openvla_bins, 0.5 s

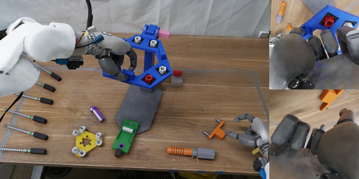R 350 137 868, -47 10 87, -69 57 -44, 52, tips -36 -136 237, -32 -199 239, -7 -141 131, 15 -145 126, 32 -144 124. L -18 -41 694, 23 67 71, 34 -74 59, 12, tips -44 150 234, -45 170 235, -18 134 146, 1 139 144, 16 150 121. Camera 853, 1 -61 -79

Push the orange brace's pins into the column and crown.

125 137 145 127 128 129 146 128 128 128 128 128 128 128 128 128 128 128 128 128 128 128 128 128 128 128 128 128 0 128 128 128 128 128 128 128 128 128 128 128 128 128 128 128
